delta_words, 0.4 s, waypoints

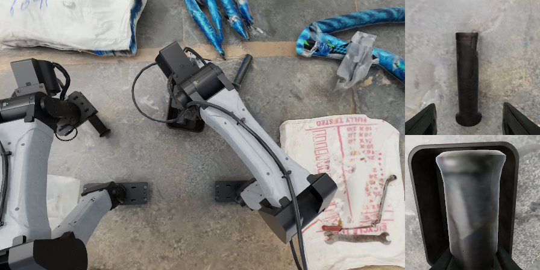R 34 579 135, 2 99 17, 99 0 -15, 25. L -280 617 93, -10 99 13, 77 -1 64, 55. Camera 714, 11 99 6, 99 -11 0

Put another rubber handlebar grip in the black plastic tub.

R right 3 down 53 away 6 tipaway 1 tipleft 1 close 10 L left 6 down 56 away 7 tipaway 2 tipleft 1 open 1
